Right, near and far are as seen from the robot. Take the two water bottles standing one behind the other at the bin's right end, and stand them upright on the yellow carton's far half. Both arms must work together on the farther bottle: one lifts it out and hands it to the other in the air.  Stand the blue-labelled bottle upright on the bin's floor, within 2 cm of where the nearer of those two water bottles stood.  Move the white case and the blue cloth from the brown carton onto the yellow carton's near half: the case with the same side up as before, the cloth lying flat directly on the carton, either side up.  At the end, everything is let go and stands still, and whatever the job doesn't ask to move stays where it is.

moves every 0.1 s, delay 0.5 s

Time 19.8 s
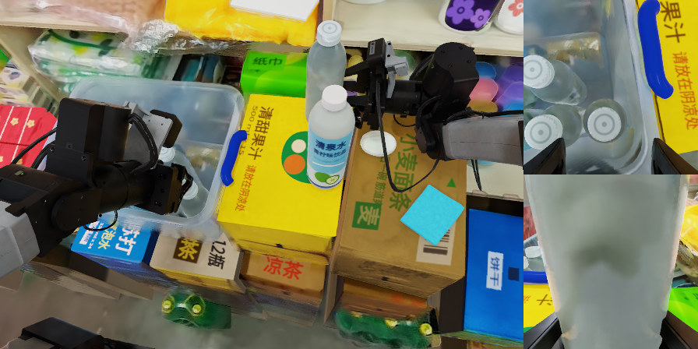C562 R513629354402499518518500598050 L452628315520583552594498466055

R500505500 L496506498
R500505499 L497504499
R500505499 L498502500
R500505499
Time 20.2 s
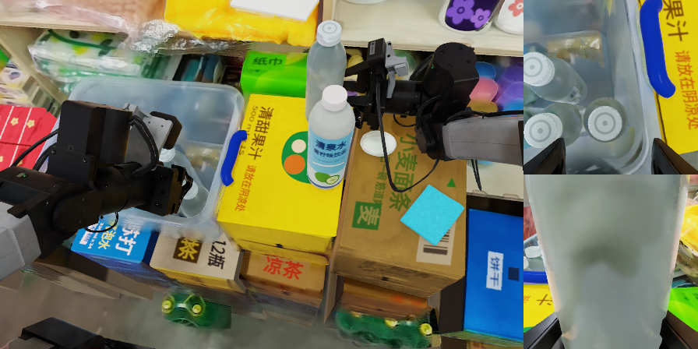C562 R513629354402499519519500598050 L452629315519584552595499468055

R500505500
R500505499
R500505499498500500536 L501513504
R500505499498500500536 L503525508
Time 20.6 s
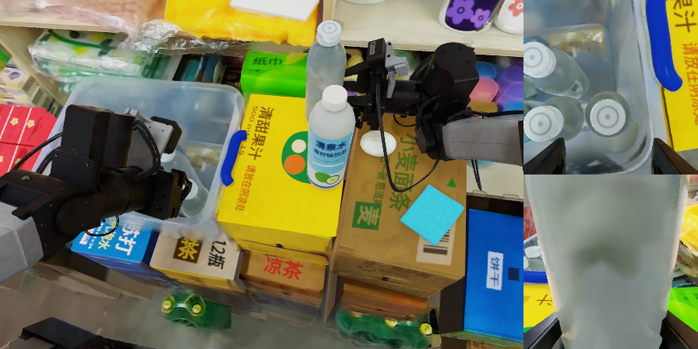C562 R513629354402499519519500598050 L451630314518584551595499468055

R500504500498500500528 L503538507
R500491501 L502542505497500501500
R511483499 L501537504
R523481497 L500532501
R536478494 L500519500
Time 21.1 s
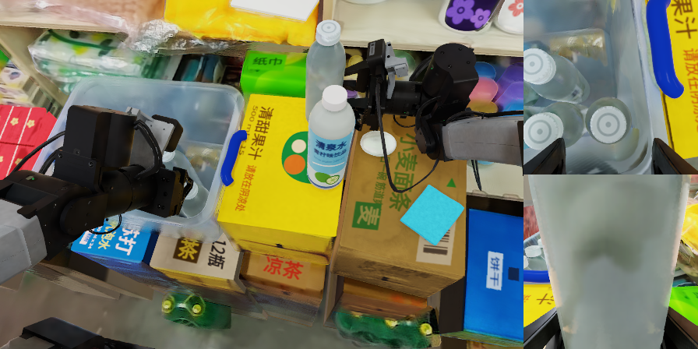C562 R513634354402500519519503598085 L452635317518583553595499468055

R542469494505500501500 L500509499
R534462494507499501500
R528461492506498496500
R524465489504498491500
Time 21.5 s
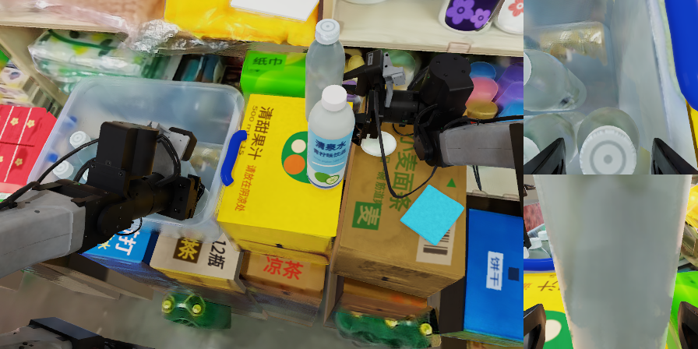C562 R515637353402502519519506598085 L453646319518584552595499468055

R523463487510498485500
R525459489519498480500
R522463492525497477500 L500499500500500500460
R521467501529497475500 L500499500500500500460
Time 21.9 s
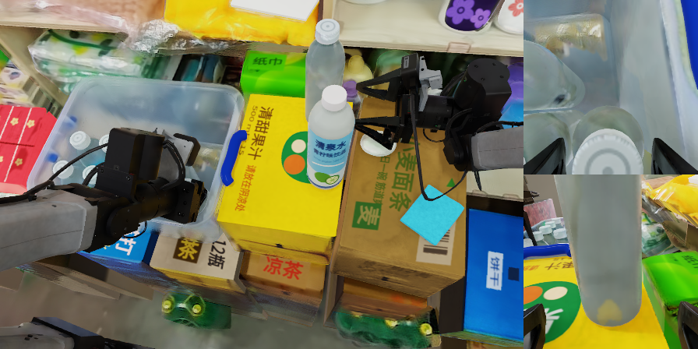C562 R530638350403507521522519596085 L453648319517584551595499468055

R516475506526497474500 L500499500500500500463
R513480507521498473500 L500499500500500500464
R510483509516499473500 L500499500500500500464
R507483509513500473500
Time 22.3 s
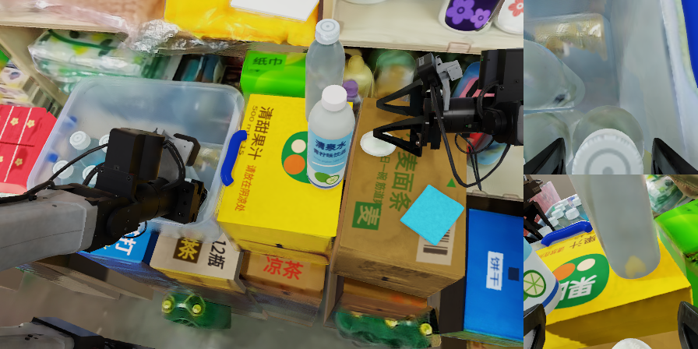C562 R537637342405525517524531592085 L453649319518584551595499468038

R505483510510500473494 L504491509503500499490
R501483509508500473494 L509483518505500498490
R499483509508499476494 L510469523506500498490
R499482509507500478500 L512456528507500498490
